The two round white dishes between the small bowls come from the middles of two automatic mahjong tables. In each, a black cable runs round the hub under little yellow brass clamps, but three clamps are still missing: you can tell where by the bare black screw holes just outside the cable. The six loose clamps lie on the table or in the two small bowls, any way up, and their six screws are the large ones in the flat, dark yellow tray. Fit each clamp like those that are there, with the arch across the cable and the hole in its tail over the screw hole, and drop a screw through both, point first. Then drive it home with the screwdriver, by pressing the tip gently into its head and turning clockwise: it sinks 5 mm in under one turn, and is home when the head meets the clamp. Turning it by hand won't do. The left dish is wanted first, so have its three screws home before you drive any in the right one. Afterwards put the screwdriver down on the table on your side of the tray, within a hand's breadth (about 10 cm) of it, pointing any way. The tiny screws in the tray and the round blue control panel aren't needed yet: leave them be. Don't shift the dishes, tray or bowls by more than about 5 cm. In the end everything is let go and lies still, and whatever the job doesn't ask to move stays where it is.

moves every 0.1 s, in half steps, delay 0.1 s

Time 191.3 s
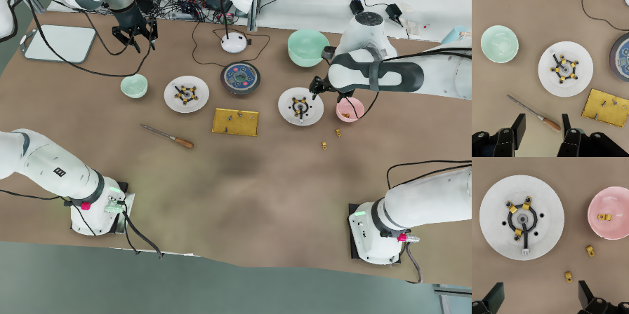C567 R588712399500600499599500487088e627590301 L426674423510600502597490521046e366590315

L489474479500530511500
L488476480499538515500
L488480480498546516500
L490482481497538514500
L493486485496526509500
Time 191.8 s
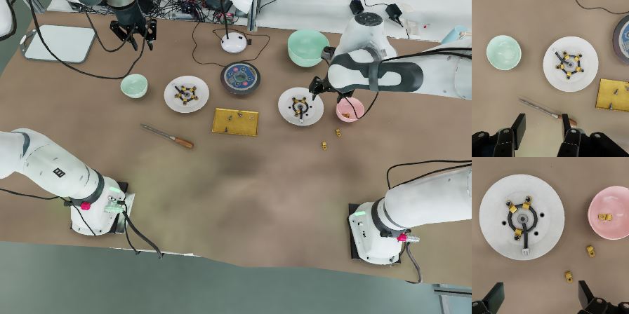C567 R587713399500600499599500487088e627590301 L425671421503600501600497501046e366590315

L494492489495514507500
L493494491496510505500
L492496493496510505500
L492496493498510506500
L495496496499506504500
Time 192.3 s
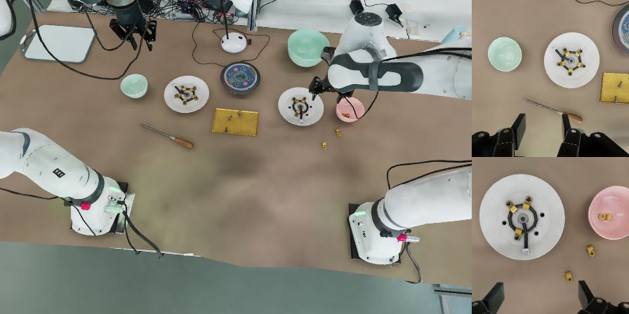C567 R587713399500600499599500487088e627590301 L425670420501600500600499495046e366590315

L497496497
hold
L495500502
L497500503
hold
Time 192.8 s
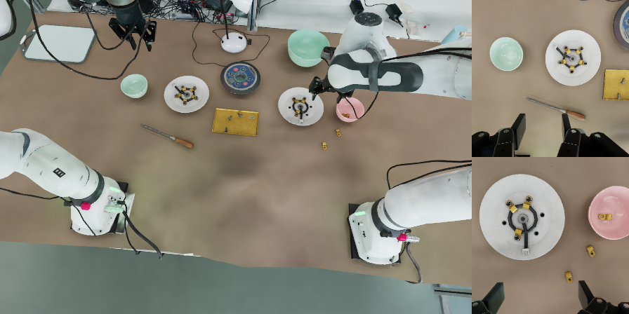C567 R587713399500600499599500487088e627590301 L424669420500600500600500493046e366590315

hold
hold
hold
R511520483502492501460
R520542465502486501460
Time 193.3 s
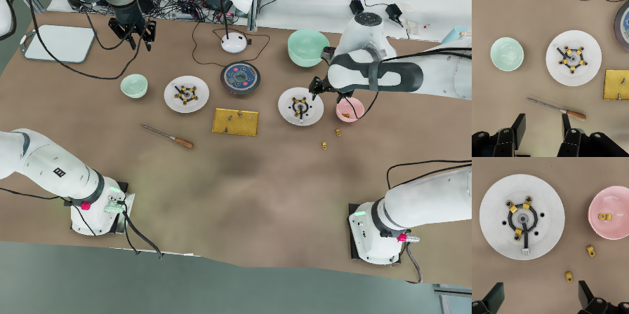C567 R587713399500600499599500487088e627590301 L424669420500600500600500493046e366590315

R526554454500482500460
R532566444500480500460
R533570442500480500474
R531566448502482501482
R531568448502482501495
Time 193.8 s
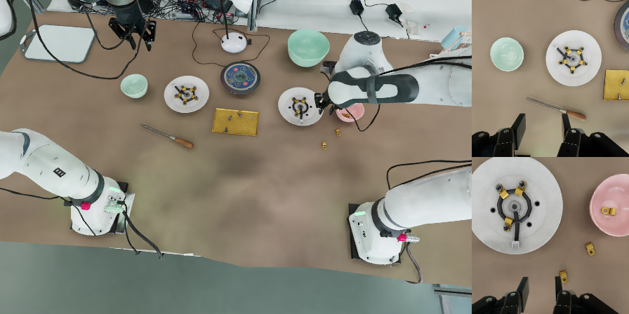C567 R591724392500600499600500494033e627590301 L424669420500600500600500493046e366590315

R530572449500484500500
R529570453500484500500
R528578455500484500500
R527580457500482500500
R526578461500482500500
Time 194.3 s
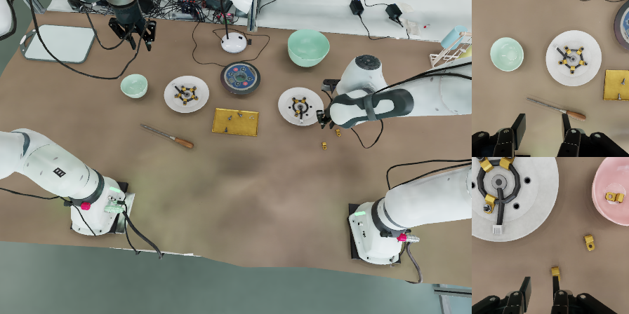C567 R595737384500600500600500500030e627591303 L424669420500600500600500493046e366590315

R520558469498484499500
R517550477498486499500
R515542482499486497500
R514538486501484498500
R516536485501484498500
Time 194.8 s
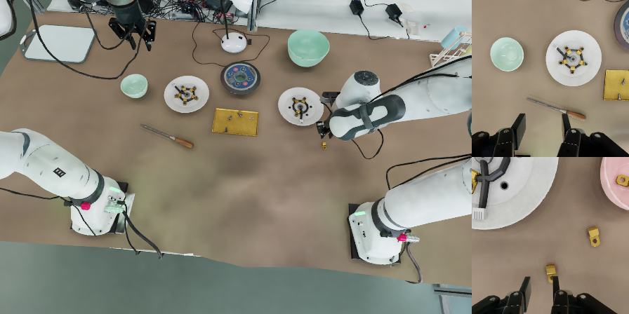C567 R597747379499600500600501504030e626592310 L424669420500600500600500493046e366590315

R516532487501486498500
R516528487501486498500
R515526489501486498500
R515524489501486498500
R515524489501486498500
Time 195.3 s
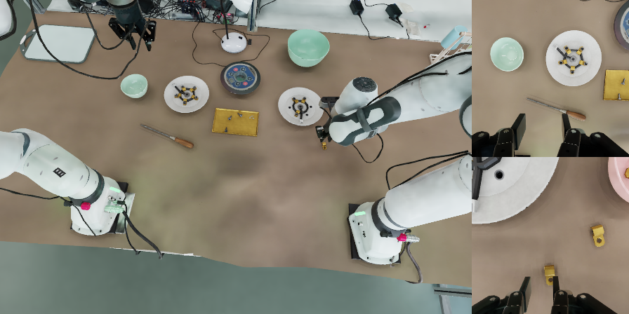C567 R597752377499600500600501506030e625593314 L424669420500600500600500493046e366590315

R515520489501486498500
R514514490501488498500
R514510492501488498500
R513506494501488498500
R513504494501488496500
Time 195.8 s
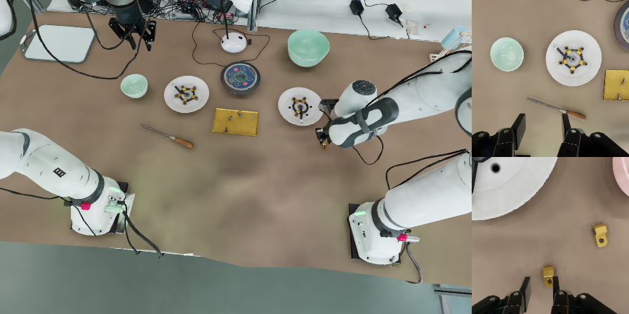C567 R598754377499600500600501507030e624594317 L424669420500600500600500493046e366590315

R513504494501490496500
R511504494501492498500
R507502494
R503500497
hold
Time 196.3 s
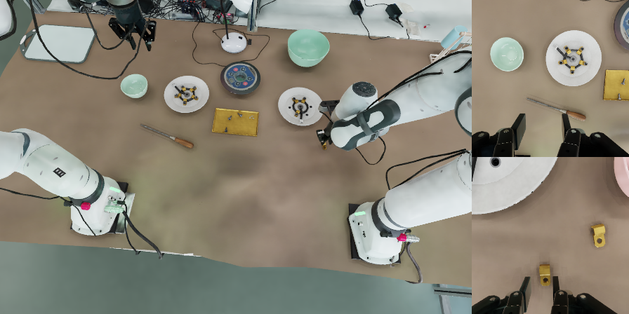C567 R599755376500600500599500512030e624594317 L424669420500600500600500493046e366590315

hold
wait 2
R502504501
R501510503
R502512501
R500518500
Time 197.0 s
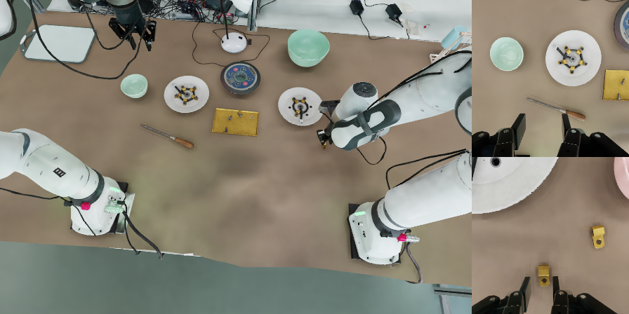C567 R600755376500600500599500513030e624594317 L424669420500600500600500493046e366590315

R500522500
R500520500
R500516500
R497512501
R497508501
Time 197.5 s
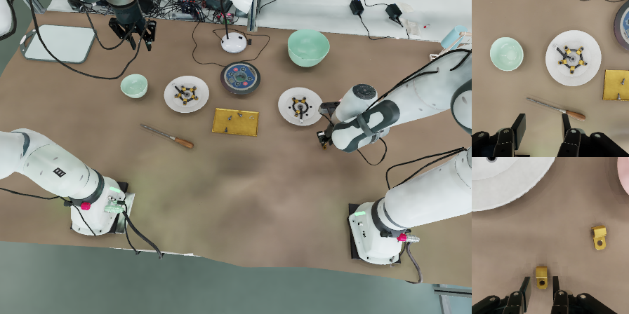C567 R600757376500600500599500514030e624595320 L424669420500600500600500493046e366590315

R497506503
R495504502
R495504502
R495502502
R494500504
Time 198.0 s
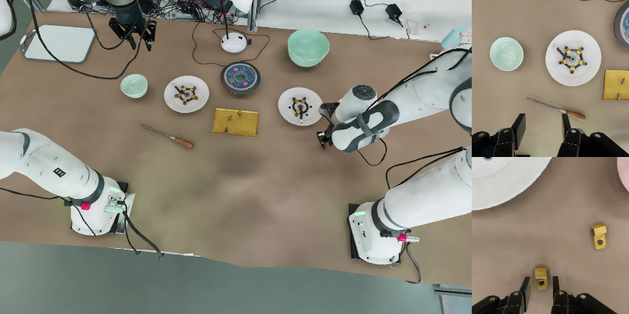C567 R600758376500600500599500513030e624595321 L424669420500600500600500493046e366590315

R496500505
R497500503
hold
hold
hold
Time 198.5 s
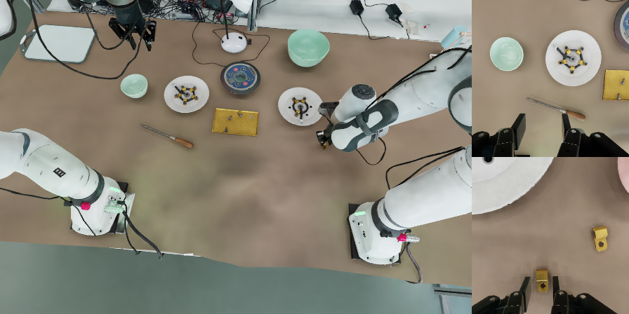C567 R600758376500600500599500512030e624595322 L424669420500600500600500493046e366590315

R501502498
R501506498
R501510498
R501512498
R499512502
R499514502
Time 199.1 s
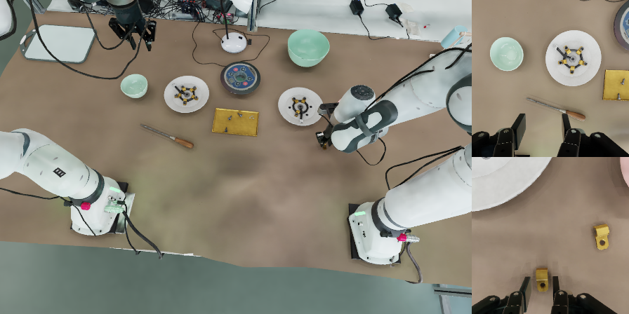C567 R600759376500600500599500513030e624596322 L424669420500600500600500493046e366590315

R499510504
R499506504
R499502504
hold
hold
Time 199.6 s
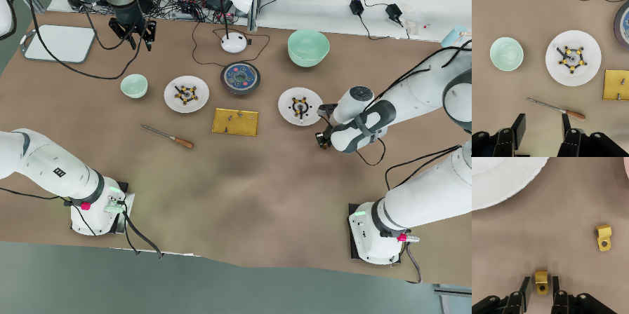C567 R600761376500600499599500512030e623596324 L424669420500600500600500493046e366590315

hold
R500500500500500500471
R501500498500500500471
R501500498500500500471
R501500498500500500486
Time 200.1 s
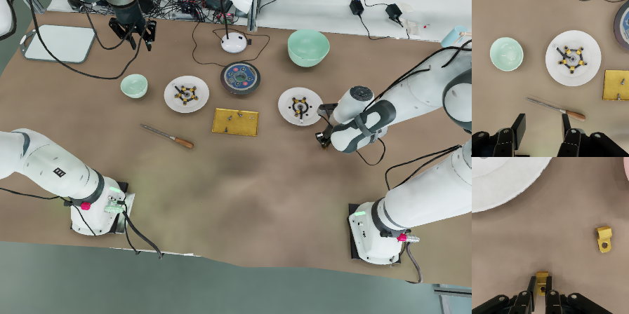C567 R600760376500600500599500513015e623596324 L424669420500600500600500493046e366590315

R501500498500500500486
R501500498500500500486
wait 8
R501486498
R501472498
R496446509500486500490
R494420521500472500490
R492406538498458499490
R490400548500450500490
R488410553500448500490
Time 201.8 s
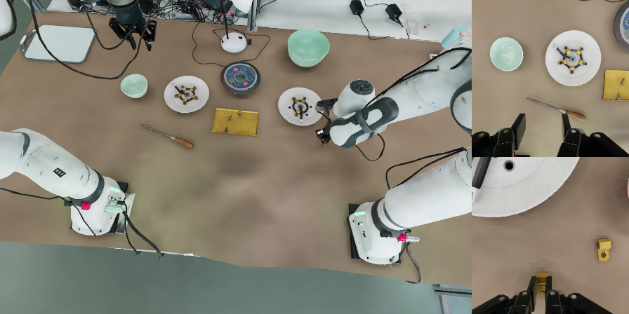C567 R598754380500600500597500526015e624594319 L424669420500600500600500493046e366590315

R484422554497446501490
R481438555496446500490
R478446558495446502490
R476456562495446502490
R476462562495446502490
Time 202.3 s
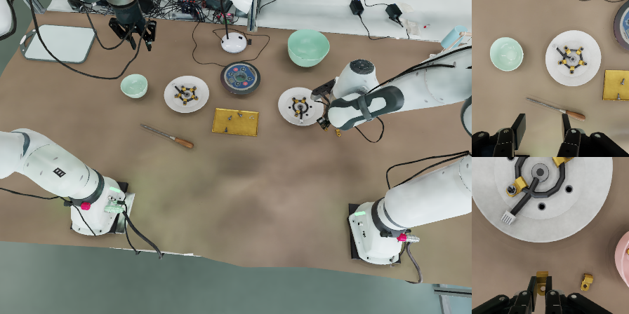C567 R596743391501600502583498556015e625593314 L424669420500600500600500493046e366590315

R476474564495446502490
R474482567493446502490
R474492569493444502490
R473498571491444501490
R474504569491444501490
